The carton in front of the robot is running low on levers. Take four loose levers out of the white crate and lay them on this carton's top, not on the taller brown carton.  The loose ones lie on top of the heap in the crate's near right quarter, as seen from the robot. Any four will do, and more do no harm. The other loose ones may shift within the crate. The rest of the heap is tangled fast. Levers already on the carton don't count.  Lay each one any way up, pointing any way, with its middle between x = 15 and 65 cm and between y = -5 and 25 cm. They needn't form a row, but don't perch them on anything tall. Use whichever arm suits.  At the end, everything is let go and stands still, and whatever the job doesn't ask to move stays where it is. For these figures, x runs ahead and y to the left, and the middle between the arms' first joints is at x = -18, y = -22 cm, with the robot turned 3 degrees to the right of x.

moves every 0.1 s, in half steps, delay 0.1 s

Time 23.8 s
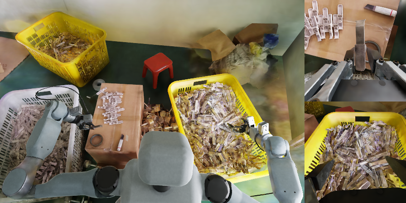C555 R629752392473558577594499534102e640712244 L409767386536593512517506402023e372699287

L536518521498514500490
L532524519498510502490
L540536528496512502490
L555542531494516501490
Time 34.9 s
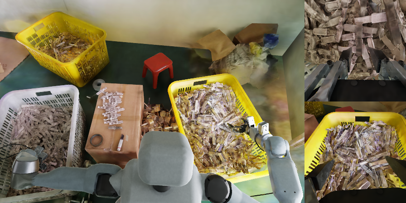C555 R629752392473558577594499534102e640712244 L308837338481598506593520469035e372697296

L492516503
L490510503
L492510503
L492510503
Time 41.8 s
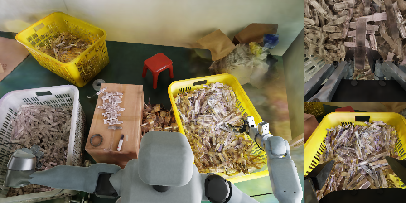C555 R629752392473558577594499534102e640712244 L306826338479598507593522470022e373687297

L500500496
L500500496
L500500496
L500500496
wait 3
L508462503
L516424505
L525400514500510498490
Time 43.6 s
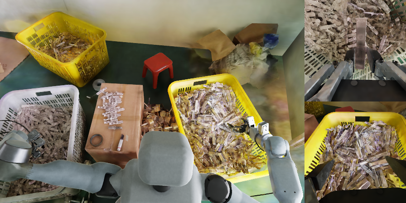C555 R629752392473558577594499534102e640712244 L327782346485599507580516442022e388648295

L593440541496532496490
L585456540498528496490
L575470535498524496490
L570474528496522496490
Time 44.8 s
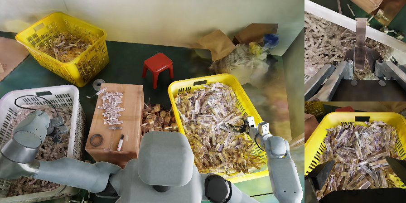C555 R629752392473558577594499534102e640712244 L364766362494600506549508413022e401634295

L546496520498514498490
L546500520498514498490
L558504525498518498490
L572504531498522498490
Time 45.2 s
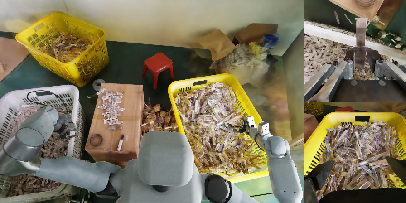C555 R629752392473558577594499534102e640712244 L375766366496600505538506408022e402633297

L547502518498514498490
L546506520498514498490e491508509
L558512525498516498490
L574514531498520496490
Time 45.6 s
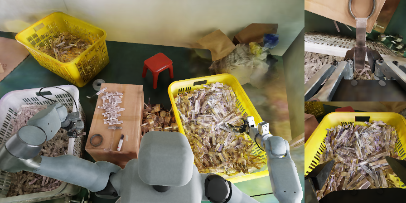C555 R629752392473558577594499534102e640712244 L385767371498600504528504404022e402634300

L547510518498514498490
L545514518498512498490
L556520523498514498490
L570524528498518498490
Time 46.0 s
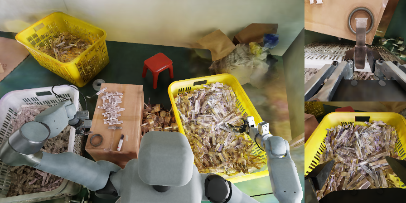C555 R629752392473558577594499534102e640712244 L396770375500600503518503402022e401635305

L545516518498512498490
L543520518498510498490e488520523
L552528523498512498490e487524535
L564532528498516498490
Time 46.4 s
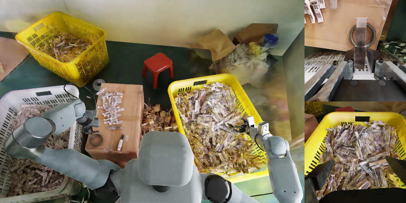C555 R629752392473558577594499534102e640712244 L406774379501600501510501400022e400638311

L541520518500510500490
L539526516500506498490
L548536520498508498490
L558544521498508498490
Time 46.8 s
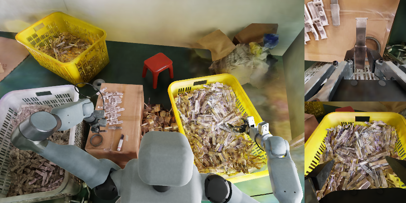C555 R629752392473558577594499534102e640712244 L415780383502600500503500400022e400641319

L535528517e497522534
L529530515e495526532
L531538517
L533540515
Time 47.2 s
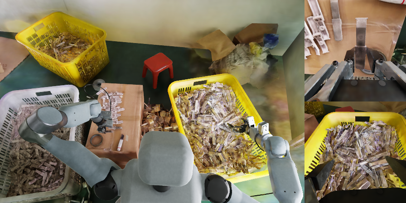C555 R629752392473558577594499534102e640712244 L423787386502600500501500400022e400646328

L525532512
L519524512
L513520509
L509516507
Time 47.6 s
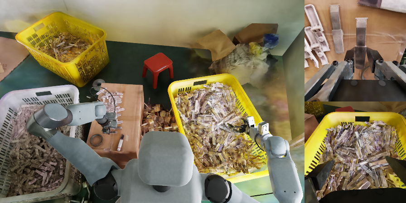C555 R629752392473558577594499534102e640712244 L427794388502600500501500400022e401649334

L507514507
L505512507
L505512509
L505512509
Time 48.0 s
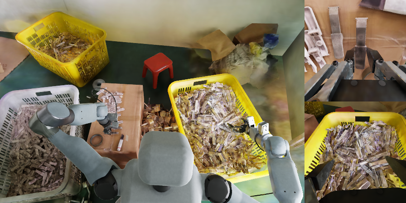C555 R629752392473558577594499534102e640712244 L429797388502600500501500400022e402651337

L505512507
L503506506500502500514
L502500504500502500514
L501498506502500500512e492506495
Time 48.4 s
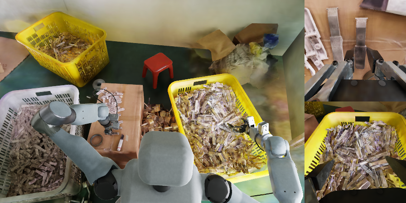C555 R629752392473558577594499534102e640712244 L430799389502600499500499400027e402653339

L500498504e490506495
L504498502
L504498502
hold
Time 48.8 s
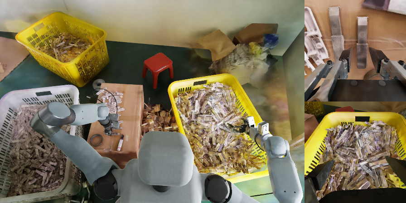C555 R629752392473558577594499534102e640712244 L429799389502600500500500400035e401653338

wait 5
L485468493
L471438483
L450422473
L435420462
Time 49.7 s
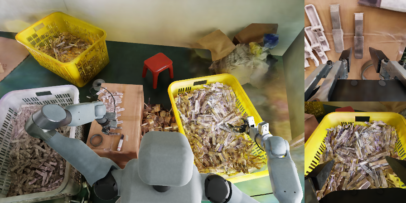C555 R629752392473558577594499534102e640712244 L426791387502600500500500400035e400649331

L433438462500494500500
L441456469502488500500e473490419
L443464467502486500500e475496425
L466478479502492500500
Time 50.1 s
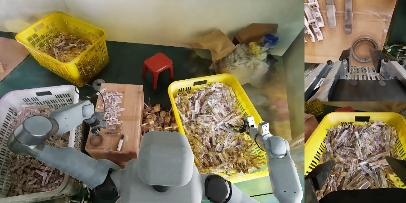C555 R629752392473558577594499534102e640712244 L413779380502600500505500400035e395644314

L462482476502490500500
L451480467500484500500
L439476462502480500500
L458484476502488500500
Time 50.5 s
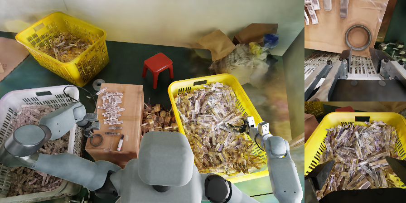C555 R629752392473558577594499534102e640712244 L404775374501600501514501401035e394642304

L456490474502486500496
L447488467502482500500
L435486464502478500500
L454490478502486500500e499500466
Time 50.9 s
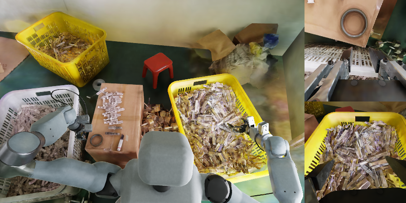C555 R629752392473558577594499534102e640712244 L394772368501600503524502403032e395640296

L452494476502484502500e497502468
L445496469502478500500
L433496464504474502500
L452496476504484502500
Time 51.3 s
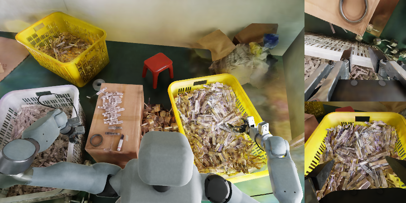C555 R629752392473558577594499534102e640712244 L384771363500600504537504407032e395640289

L454500474502484500500
L443502469502478500500
L429504461502472502500
L454502476502484502500
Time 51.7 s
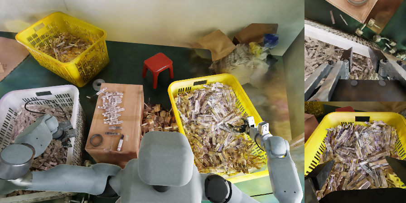C555 R629752392473558577594499534102e640712244 L374771357499600506549505413032e396639285

L454506476502484502500
L444510471504478500500
L433512462502472500500
L435516462502472500500
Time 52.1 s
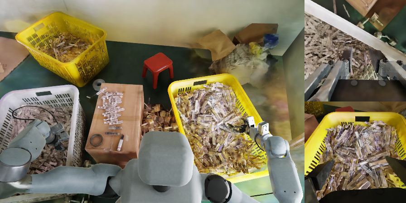C555 R629752392473558577594499534102e640712244 L364773351498600507561507421032e395640282

L433520464504474502500
L437522464504474502500
L439524464502474502495
L437528462502472502495
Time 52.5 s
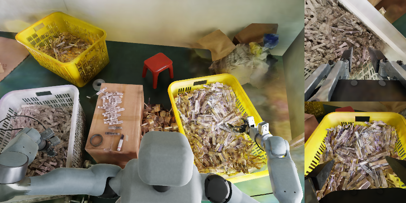C555 R629752392473558577594499534102e640712244 L352777344496600509574509434031e393642281

L439530464502474500500e481526490
L439534464502474500500
L441536467504474502500
L441538465502474502500
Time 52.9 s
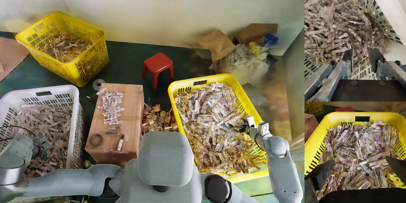C555 R629752392473558577594499534102e640712244 L341783338494599510585510449028e389647280

L464524477500484500500
L464526479502484502500
L454538476504478502500
L449550465502476500500
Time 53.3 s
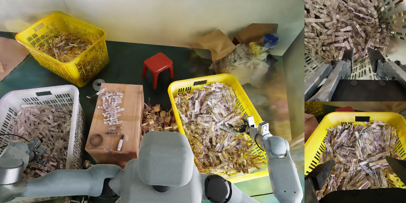C555 R629752392473558577594499534102e640712244 L333790334492599511592512461028e386652280

L462530476500484502500
L464532479500484502500
L460546478502480502500
L455558468502478502500
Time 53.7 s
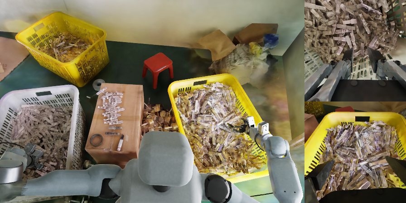C555 R629752392473558577594499534102e640712244 L326798329490599511596512474028e382658281

L468534479502486502500
L470536481500488502500
L465550483502484500500
L464564475502480500500
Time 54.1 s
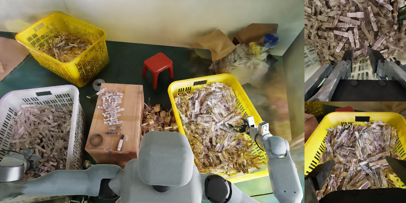C555 R629752392473558577594499534102e640712244 L320807326489599511598513485028e379665283

L470538479500486502500
L474540482500490502500
L469554485502486502500
L470568479500484502500
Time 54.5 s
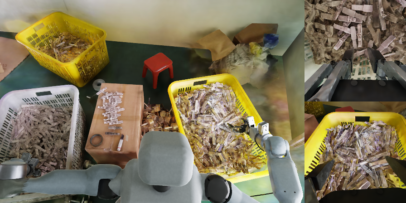C555 R629752392473558577594499534102e640712244 L315818323487599511599513496028e375674286

L475540484500490502500
L477540486
L477552488
L483558484
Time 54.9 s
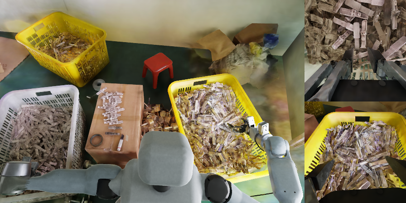C555 R629752392473558577594499534102e640712244 L311828321486599511599513502028e373683289

L479544484
L481522488
L487518491
L489520491
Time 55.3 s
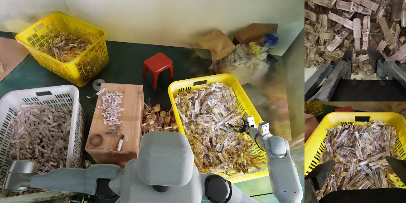C555 R629752392473558577594499534102e640712244 L309837319486599510599513502028e372691293

L493524491
L493518491
L493514493
L493512493
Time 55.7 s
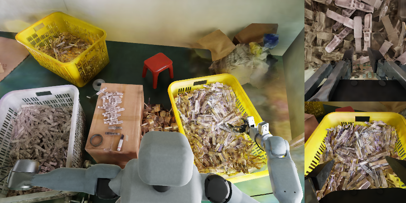C555 R629752392473558577594499534102e640712244 L308841319486599510599513502028e372695295

L493514493
L493514493
L495510493
L494502495
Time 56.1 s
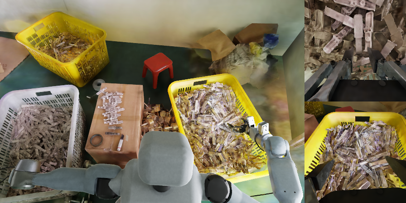C555 R629752392473558577594499534102e640712244 L307844318486599510599513502028e372698296

L494498495
L496500496
L498500496
L498500496
L496500498
L496500498
L498500496
L498498496
L498498496
L498498496
L498500498
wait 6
L498506498
L496512498
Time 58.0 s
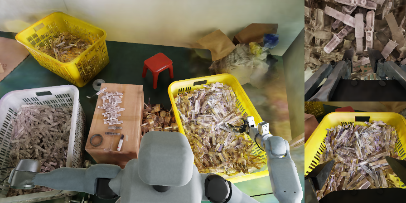C555 R629752392473558577594499534102e640712244 L307844318486599510599514502027e372699296

L498514498500498500500
L496512498
L496510498
L496512498
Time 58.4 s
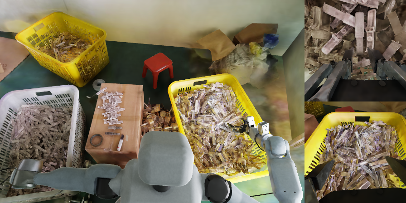C555 R629752392473558577594499534102e640712244 L306847318486599510599514503027e372701297

L496512498
L496514496500498500500
L496514496
L496512498
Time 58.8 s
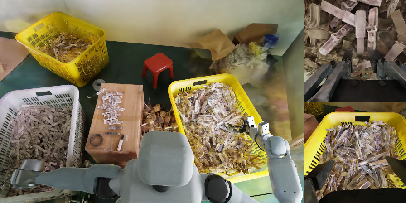C555 R629752392473558577594499534102e640712244 L306850317486599510599514504027e372704298

L496510500
L496510500
L498510500
L498510500
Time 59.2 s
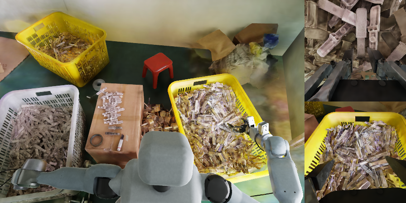C555 R629752392473558577594499534102e640712244 L305852317486599510599514504027e372707299

L498508502
L498508500
L498506500
L498506500
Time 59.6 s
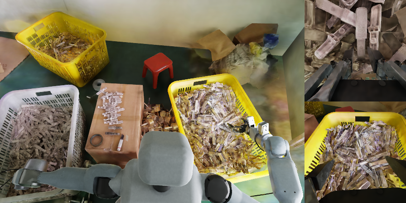C555 R629752392473558577594499534102e640712244 L305854317486599510599514504027e372709299

L498506500
L498508500
L498508500
hold
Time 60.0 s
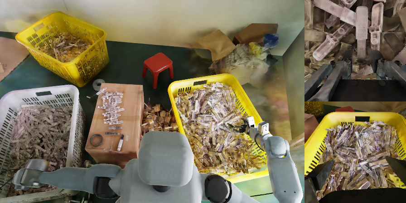C555 R629752392473558577594499534102e640712244 L305855318486599510599514504027e373711300

hold
hold
hold
hold
L502500500500500500472
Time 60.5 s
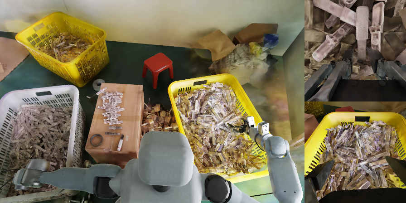C555 R629752392473558577594499534102e640712244 L305856318486599510599514504027e373712300

L502500500500500500472
L504500500500500498483
L504500500500500500484
L504502500500500500484
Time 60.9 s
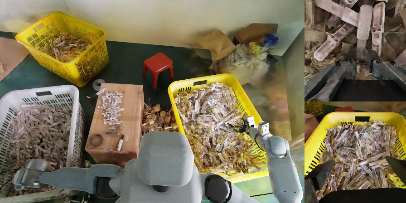C555 R629752392473558577594499534102e640712244 L304855317485598510599514504017e373711300

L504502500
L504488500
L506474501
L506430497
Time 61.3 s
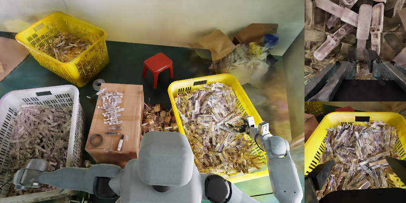C555 R629752392473558577594499534102e640712244 L305854318485598510599514504017e372708299

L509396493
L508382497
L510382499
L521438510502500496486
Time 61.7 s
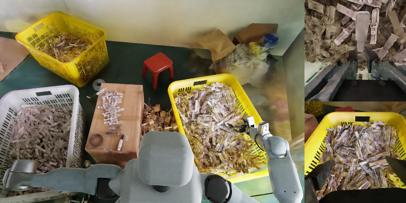C555 R629752392473558577594499534102e640712244 L304833315484598509599515504007e372691293

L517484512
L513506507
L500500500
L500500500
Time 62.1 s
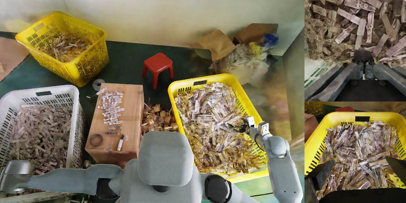C555 R629752392473558577594499534102e640712244 L307828316486599510599514504000e373684291

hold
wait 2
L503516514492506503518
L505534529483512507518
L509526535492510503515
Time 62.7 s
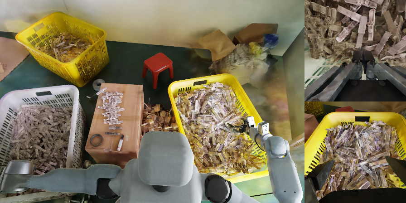C555 R629752392473558577594499534102e640712244 L306830315484599505599516500008e372686291

L503520532494510503519
L496518524487512507516
L505524533490510505511
L502520524494506503500
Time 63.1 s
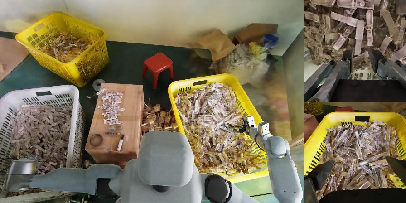C555 R629752392473558577594499534102e640712244 L307835320481598497598518491030e372691293

L495516514496504504500
L493514509496504504500
L495514510
L495512510498504502500
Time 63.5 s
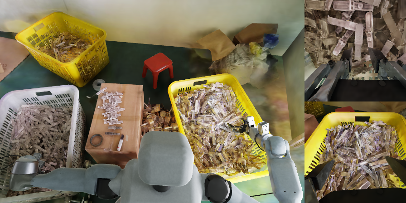C555 R629752392473558577594499534102e640712244 L307839322479598494597520486032e372696295

L495512506
L497512508498502502500
L497506506
L497500506
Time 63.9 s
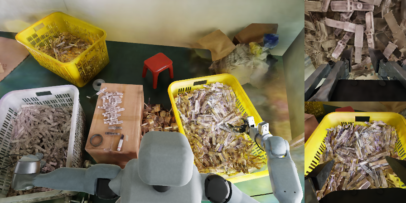C555 R629752392473558577594499534102e640712244 L307842323478597492597520484032e372699296

L496498504
L496498504
L498498504
L500498504
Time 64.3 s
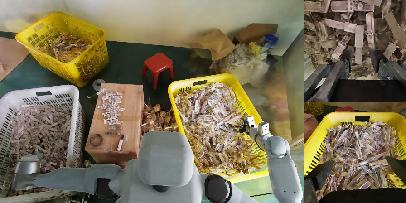C555 R629752392473558577594499534102e640712244 L307842323478597492597521484032e372699296

L500500504
L500500504
L500498504
L500498504
L500498504
L500498504
L500498504
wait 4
L498506500
L496512500
